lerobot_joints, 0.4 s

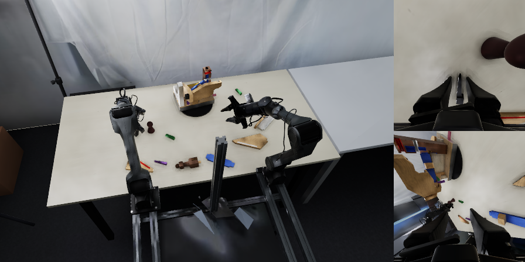R joints 9 71 -35 64 38 14, 265 -131 194, 47 61 -63, -53 -37 -76, 46. L joints 5 122 -78 -2 52 51, 388 324 14, -2 -2 -100, -71 -70 2, 28. Camera -560 166 1146, 62 -12 -78, -18 -98 0
{"right_j1.pos": 9.2, "right_j2.pos": 71.2, "right_j3.pos": -35.5, "right_j4.pos": 64.2, "right_j5.pos": 38.4, "right_j6.pos": 13.7, "right_grip.pos": 47, "left_j1.pos": 5.1, "left_j2.pos": 122.0, "left_j3.pos": -78.2, "left_j4.pos": -2.1, "left_j5.pos": 52.1, "left_j6.pos": 51.5, "left_grip.pos": 28}

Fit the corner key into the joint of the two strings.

{"right_j1.pos": 9.2, "right_j2.pos": 71.2, "right_j3.pos": -35.5, "right_j4.pos": 64.2, "right_j5.pos": 38.4, "right_j6.pos": 13.7, "right_grip.pos": 48, "left_j1.pos": 5.0, "left_j2.pos": 121.7, "left_j3.pos": -78.0, "left_j4.pos": -2.1, "left_j5.pos": 52.3, "left_j6.pos": 52.0, "left_grip.pos": 0}
